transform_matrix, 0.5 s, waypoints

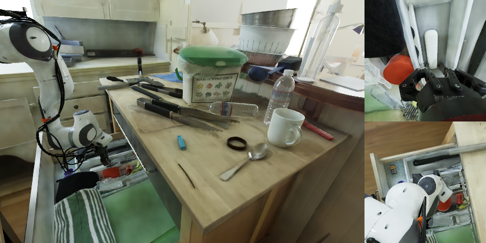R 499 174 -395, 20 -6 -98, 40 92 2, 40. Camera 197 -636 312, 66 59 -48, 68 -73 4
matrix: -0.894 0.401 0.198 0.499 0.396 0.916 -0.063 0.174 -0.207 0.022 -0.978 -0.395; gripper: 0.040

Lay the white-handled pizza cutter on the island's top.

matrix: -0.888 0.411 0.206 0.497 0.406 0.911 -0.070 0.172 -0.216 0.021 -0.976 -0.392
